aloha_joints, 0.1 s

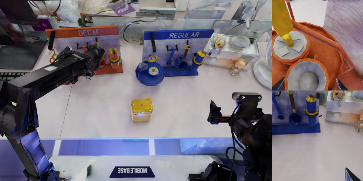R joints -19 26 32 -31 -18 -8, 235 -327 209, 91 1 -42, 1 -100 0, 87. L joints -21 112 83 -41 -49 -70, 440 269 109, 45 62 -65, 84 -54 6, 60. Camera 0 -5 716, 48 -2 -88, 1 -100 2
[-0.365, 1.952, 1.457, -0.715, -0.859, -1.227, 0.69, -0.325, 0.448, 0.565, -0.540, -0.319, -0.147, 0.99]

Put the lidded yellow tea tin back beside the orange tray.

[-0.388, 1.939, 1.483, -0.776, -0.881, -1.261, 0.70, -0.325, 0.448, 0.565, -0.540, -0.319, -0.147, 1.00]
